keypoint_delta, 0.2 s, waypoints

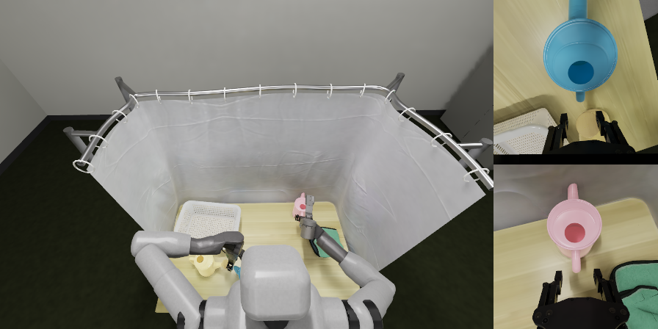R 283 1133 602, 14 76 63, 98 0 -21, 48. L -91 1123 356, -5 100 2, -42 0 -91, 43. Camera 1265, -2 75 66, 100 2 0

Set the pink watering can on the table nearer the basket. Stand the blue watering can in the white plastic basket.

R500500500503499499494500501 L505502496499500507499499497
